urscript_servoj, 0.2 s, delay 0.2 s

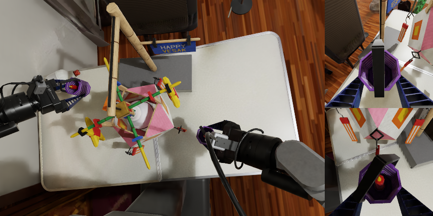R joints -33 -102 65 -119 28 -30 -13, 267 -224 219, 18 73 -66, 97 -25 -1, 58. L joints -43 91 -58 -101 -28 -28 -10, 435 229 278, 45 -69 -56, -83 -55 2, 58. Camera 284 -201 903, 11 19 -98, 0 -98 -19
servoj([-0.5716, -1.7844, 1.1267, -2.0709, 0.4810, -0.5163, -0.2219]) # right
rq_move(112) # right
servoj([-0.7496, 1.5882, -1.0103, -1.7568, -0.4865, -0.4954, -0.1679]) # left
rq_move(112) # left

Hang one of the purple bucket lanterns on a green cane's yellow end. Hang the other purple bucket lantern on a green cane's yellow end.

servoj([-0.6597, -1.7945, 1.0960, -2.1053, 0.5530, -0.7155, -0.1572]) # right
rq_move(128) # right
servoj([-0.9278, 1.4789, -1.0632, -1.6462, -0.6030, -0.6159, -0.2742]) # left
rq_move(127) # left
